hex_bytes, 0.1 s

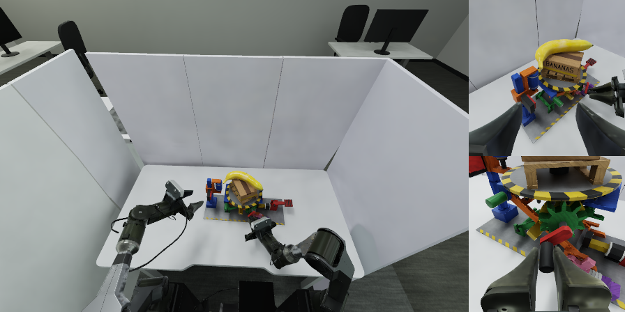R 80 849 382, -41 39 82, 90 1 44, 16. L -153 647 382, 62 48 61, 70 0 -71, 61. Camera 944, 0 73 68, 100 0 0

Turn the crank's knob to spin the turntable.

8257F67F17F4807804E2D80080080080080080060A
